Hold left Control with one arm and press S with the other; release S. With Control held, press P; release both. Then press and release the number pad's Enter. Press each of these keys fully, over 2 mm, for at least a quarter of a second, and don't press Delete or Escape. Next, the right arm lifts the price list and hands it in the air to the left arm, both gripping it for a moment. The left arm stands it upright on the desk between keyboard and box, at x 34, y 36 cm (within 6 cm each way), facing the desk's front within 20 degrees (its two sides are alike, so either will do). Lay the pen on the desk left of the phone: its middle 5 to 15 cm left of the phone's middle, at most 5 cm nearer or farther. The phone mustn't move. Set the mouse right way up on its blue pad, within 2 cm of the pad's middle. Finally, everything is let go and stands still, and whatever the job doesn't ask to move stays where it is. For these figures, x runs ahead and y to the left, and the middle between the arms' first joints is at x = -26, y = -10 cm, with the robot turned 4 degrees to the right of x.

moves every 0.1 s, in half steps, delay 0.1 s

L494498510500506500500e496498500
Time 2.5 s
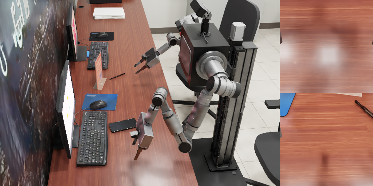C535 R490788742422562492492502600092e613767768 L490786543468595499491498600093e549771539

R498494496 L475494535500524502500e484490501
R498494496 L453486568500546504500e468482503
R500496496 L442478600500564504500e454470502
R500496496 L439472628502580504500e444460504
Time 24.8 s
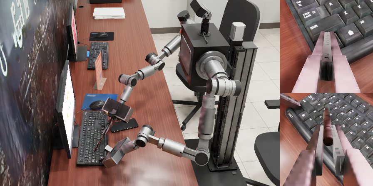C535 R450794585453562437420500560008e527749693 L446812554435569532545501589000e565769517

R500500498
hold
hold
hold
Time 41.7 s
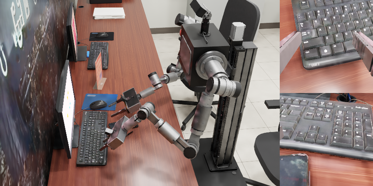C535 R446799648410543492489496599089e557776711 L448792560436575516521497598053e554770528

R383478670504568490500e399452466
R411458671500572494500e403444466
R438440662498574498500e403432466
R469430643498572498500e411424467
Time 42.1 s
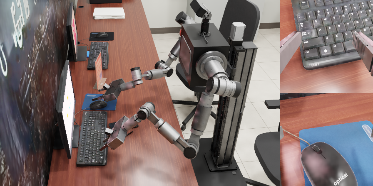C535 R428793681419547535536494593089e539767704 L448792560436575516521497598053e554770528

R495422622498568500500e423420467
R514420599496562504500e435422474
R527420575498554504500e447424476
R536426553500546504500e459432478
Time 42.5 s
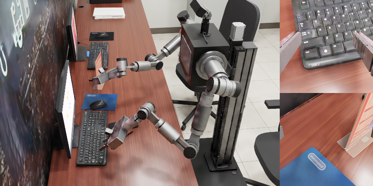C535 R428777706445548568577496564089e523750698 L448792560436575516521497598053e554770528

R537436537500538506500e471444485
R529452523500526504500e480458489
R518472511500514502500e490476494
R506490502e496490498
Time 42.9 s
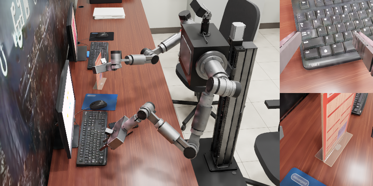C535 R435765714463547580591499542089e517739695 L448792560436575516521497598053e554770528

hold
hold
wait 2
R474528541498498500500e495526526
R435576620498492500500e491572576
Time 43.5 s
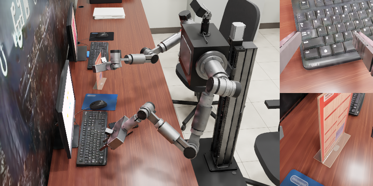C535 R434765715463547580591500542089e517740696 L448792560436575516521497598053e554770528

R437580640502492500500e497578588
R475544577e500538546
R495508518
hold
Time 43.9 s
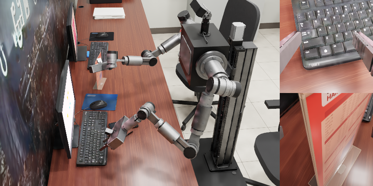C535 R425777735460547579589499545089e516750708 L448792560436575516521497598053e554770528

hold
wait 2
R498500504500500500460
R498500506500500500460
R498500504500500500460
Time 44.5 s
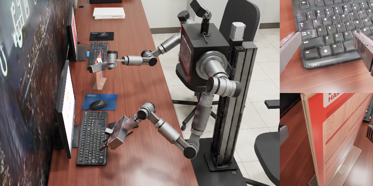C535 R425777735460547579589499546066e516750708 L448792560436575516521497598053e554770528

R500500502500500500462
R500500500500500500475
R500500500500500500488
hold
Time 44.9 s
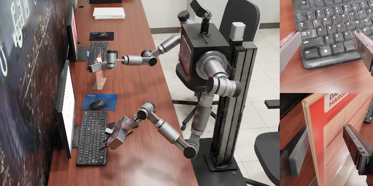C535 R425776735460546579589499546031e516750708 L448792560436575516521497598053e554770528

hold
hold
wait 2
R500500500500500500489
R500500500500500500489
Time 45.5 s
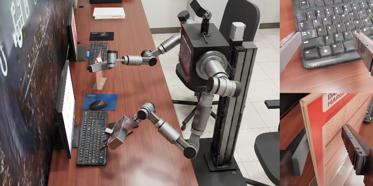C535 R425776735460546579589499546025e516750708 L448792560436575516521497598053e554770528

R500502500500500500494
hold
hold
hold
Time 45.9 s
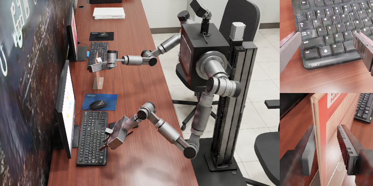C535 R425776735460546579589499546020e516750708 L448792560436575516521497598053e554770528

R500500500500500500490
R500500500500500500490
R500500500500500500494
hold
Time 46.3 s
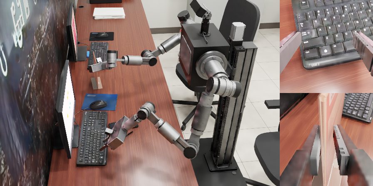C535 R425776735460546579589499546012e516750708 L448792560436575516521497598053e554770528

hold
hold
R500500500500500500489
R500500500500500500489
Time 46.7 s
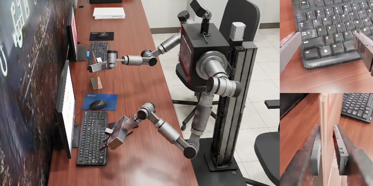C535 R424776735460546579589500546008e516750708 L448792560436575516521497598053e554770528

hold
hold
hold
R500488500
R500476500
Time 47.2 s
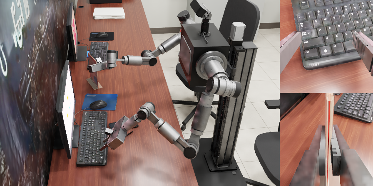C535 R424776735459547579589499546005e516751708 L448792560436575516521497598053e554770528

R523464481500484500496
R545454462500468500496
R554454456498464500496
R554456456500464500496
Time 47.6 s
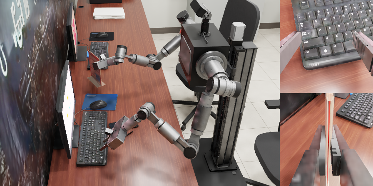C535 R432767729446548569578498562005e526760708 L448792560436575516521497598053e554770528

R554458456500464502496
R554454456498464502496e562534492
R554454454498464500496e554524490
R554456456500464500496
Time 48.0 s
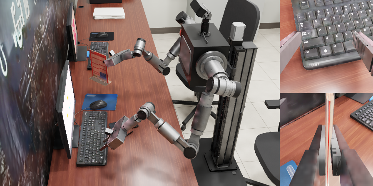C535 R442758721431548554561498579005e537768708 L448792560436575516521497598053e554770528

R529476475500480500496
R508496492
hold
hold
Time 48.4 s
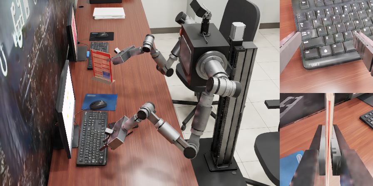C535 R447754716425548545551498586005e542770707 L448792560436575516521497598053e554770529

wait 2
L498498504502498498500e494498506
L492492512506492492500e473494517
L483484521509484486500e451486534
L477470535513476484500e430474549
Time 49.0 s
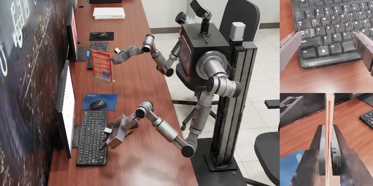C535 R447754716425548545551498586005e542770707 L447792562439578515516493599053e550769532

L476454549515472481500e416460563
L480434559513470476500e401440576
L491416568509466474500e399422586
L501394572505466476500e402404590
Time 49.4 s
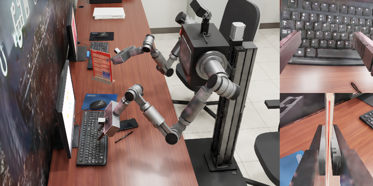C535 R447754716425548545551498586005e542770707 L444779574452587509486482597053e530756548

L515378575501466478500e414390595
L529366567495464482500e428380593
L546364558489466486500e448378592
L556364548486468491500e467382587
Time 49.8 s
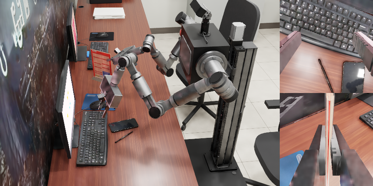C535 R447754716425548545551498586005e542770707 L450752588465594494458490590053e515734567

L561380538486470495500e483396575
L553394526486474499500e494410560
L545422518488482500500e500434544
L530454509492490500500e501462526
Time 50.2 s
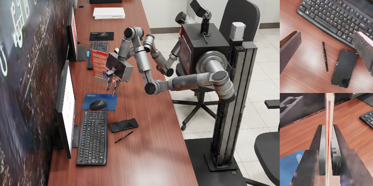C535 R447754716425548545551498586005e542770707 L461732593469593480442498581053e511716579

L510482504e502486510
hold
hold
hold
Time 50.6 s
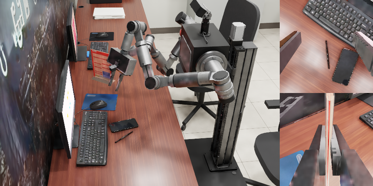C535 R447754716425548545551498586005e542770707 L463728594470592477439500580053e512712583

hold
R494498488500496500496e498498498
R486492451498486502496e494496496
R480486403498472504496e490492494
R479482359498460504496e488490490
R487480323498450504496e484486487
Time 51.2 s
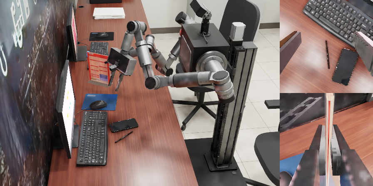C535 R443751697416546529533501594005e540768706 L463728594470592477439500580053e512712583

R502478298500444504496e482484487
R522482285500440504496e483482485
R544488282500438502496e483482485
R566496290502438500496e483482485
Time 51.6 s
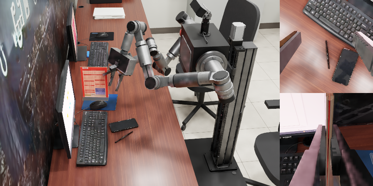C535 R446748657411545495495502600005e537765703 L463728594470592477439500580053e512712583

R581500311502442500496e482482487
R590510335504448498496e482482489
R589516363504454498496e486484489
R580518395504462498496e488488492
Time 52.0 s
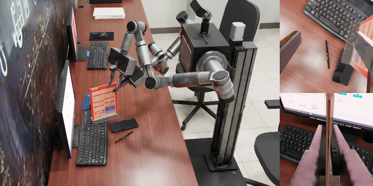C535 R466750614423546456451500587005e533761700 L463728594470592477439500580053e512712583

R561514426504474498496e490488492
R536508459502486498496e494492494
R513504486500494498496e498498498
hold
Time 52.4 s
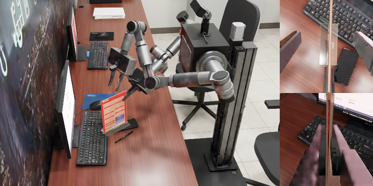C535 R474752604430548448440499580005e532759699 L463728594470592477439500580053e512712582

hold
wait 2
L492538498e499528484
L486612495e500582452
L496630498e506592446
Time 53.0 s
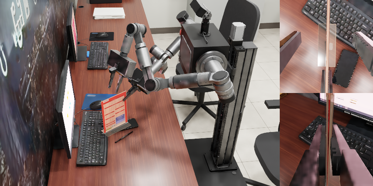C535 R475752604430548447440500580005e532759699 L462738594469592477439500579053e512717580

L504570498e505548472
L502518498
hold
hold
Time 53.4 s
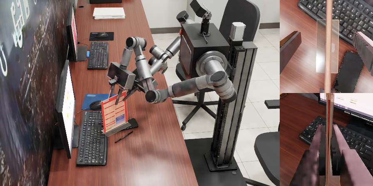C535 R475752604430548447440500580005e532759699 L462748594470592476439501579053e512726574

hold
L500500500500500500460
L500500500500500500460
L500500500500500500460
L500500500500500500472
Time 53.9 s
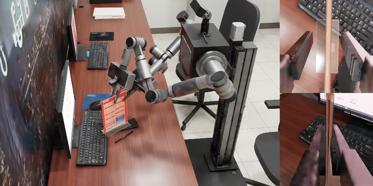C535 R475752604430548447440500580005e532759699 L462748594470592476439501579016e512726574

L500500500500500500485
hold
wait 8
R500500500502500500527
R500500500502500500527
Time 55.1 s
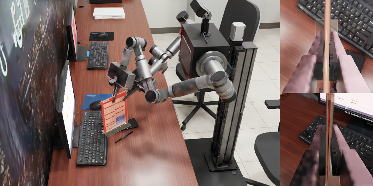C535 R475751604430548447439499580008e532759699 L462748594470593477439500579005e512726574

R500500500498500500519
R500500500498500500506
hold
hold
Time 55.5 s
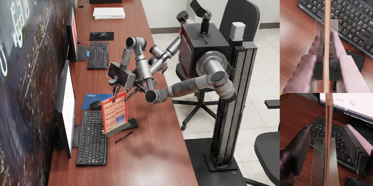C535 R474751604430547447439499579031e532759699 L462748594470593477439500579005e512726574

hold
R523480517500500500531
R545460534500500500531
R551454538500500500540
R551454538500500500538
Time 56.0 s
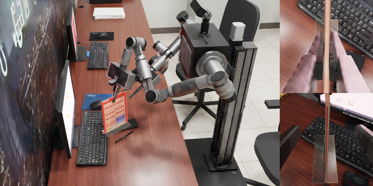C535 R482744609430548447439499580067e532759698 L462748594470593477439500579005e512726574

R529474521500500500525
R506494504500500500512
R500500500
hold
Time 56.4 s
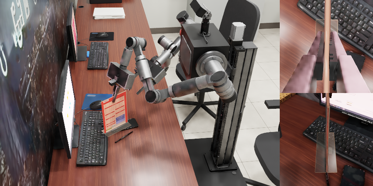C535 R486741612430548447439499580092e533758697 L462748594470593477439500579005e512726573

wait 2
L485512467500486500497e499502484
L451538378502454498497e494508440
L427566265502420496497e494512390
L442578180500400498497e501510358
L477542305500440500497e503504414
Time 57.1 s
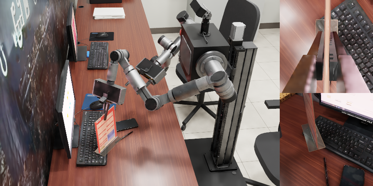C535 R486741612430548447439499580092e533758697 L451758558484593468412501547005e512727559

L507538304498444500497e511500418
L525548251496430502497e520498399
L536534303496446500497e519498421
L517512427500480500497e507498470
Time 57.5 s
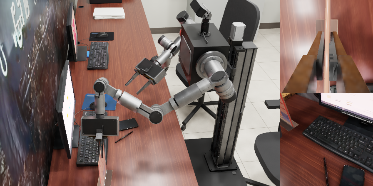C535 R486741612430548447439499580092e533758697 L455768507502593462400501497005e514728539

L503502486
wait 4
L500502500
L500504500
L500504500
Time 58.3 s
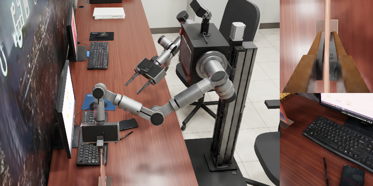C535 R486741612430548447439499580092e533758697 L455769506502593462400501496005e515727536

L500504500
L500504500
L500506500
L500506500498500502497
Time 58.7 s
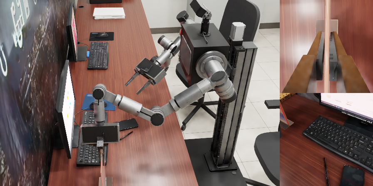C535 R486741612430548447439499580092e533758697 L455769506502593462400501496005e515728536

L500504500
L502506500
L500506500
L500506500
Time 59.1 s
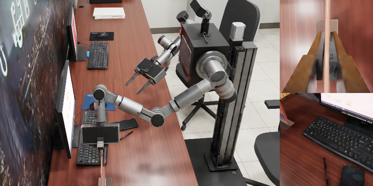C535 R486741612430548447439499580092e533758697 L455771506502592462400500496005e515730536

hold
L500504500
L500504500
L500504500
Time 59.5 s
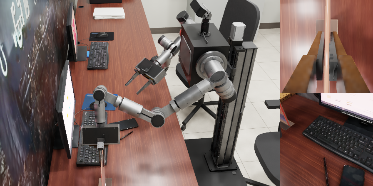C535 R486741612430548447439499580092e533758697 L455772506502592462400500496005e515730536

L500506500
L500506500
L500504500
L500500500
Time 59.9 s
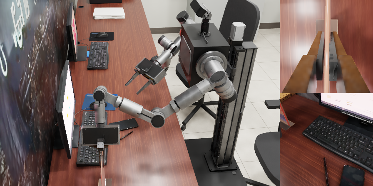C535 R486741612430548447439499580092e533758697 L455772506501592461400500496005e516730536

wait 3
L500500500500500500527
L500500500500500500527
L500500500500500500519
L500500500500500500506
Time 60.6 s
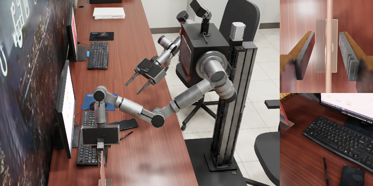C535 R486741612430548447439499580092e533758697 L455772506501592461400500496031e516730536

hold
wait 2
L500488500
L500476500
L500450500500500500522
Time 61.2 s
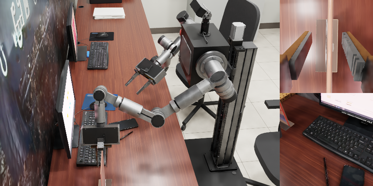C535 R486741612430548447439499580092e533758697 L455771506501592461400500495031e515729536

L500428500500500500522
L498422500500500500534
L498422500500500500523
L498454500500500500512
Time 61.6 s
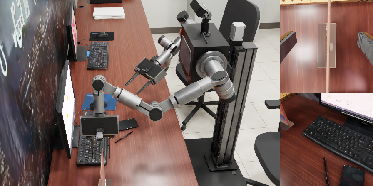C535 R486741612430548447439499580092e533758697 L455754506502592461400500495074e513720536

L500488500
hold
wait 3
R478518511502504498500e496504510
R424562543510512488500e483510529
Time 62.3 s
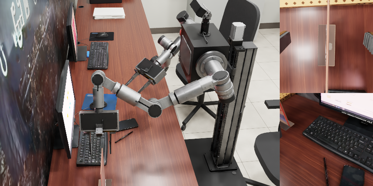C535 R485742613430548447440499580092e532759698 L455752506502592461400500495074e512717536

R368616591521522475500e468514551
R335654640523532467500e459516573
R327672686522538461500e457518588
R350668706518536459500e460514593
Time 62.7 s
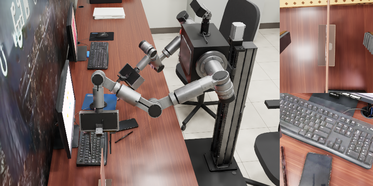C535 R456768636433568469455497589092e526761709 L455752506502592461400500495074e512717536

R382644704511534462500e469508587
R419610675507530472500e477504573
R458564606503518484500e488502544
R484522541500506494500e495500516
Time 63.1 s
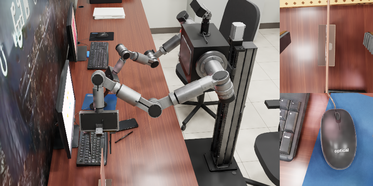C535 R433797677448585489478499597092e520763726 L455752506502592461400500495074e512717536

R498504506
hold
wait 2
R496522500500496500500e504504504
R488570498500488500500e513516517
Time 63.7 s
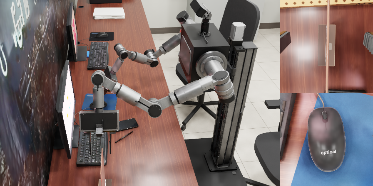C535 R433798677448585489477499597092e520764728 L455752506502592461400500495074e512717536

R486606499500484498500e521522523
R492590506500488498500e519518519
R496538504e510508508
R500508500
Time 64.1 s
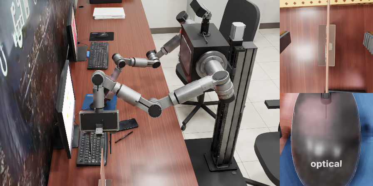C535 R431816678451585484468499595092e523767731 L455752506502592461400500495074e512717536

hold
hold
hold
R500500500500500500460
R500500500500500500460
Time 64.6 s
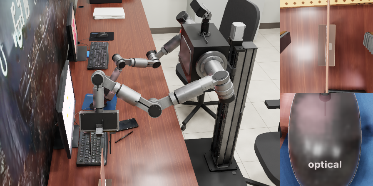C535 R431816677450585484468499595082e523767731 L455752506502592461400500495074e512717536

R500500500500500500460
R500500500500500500460
R500500500500500500460
R500500500500500500460
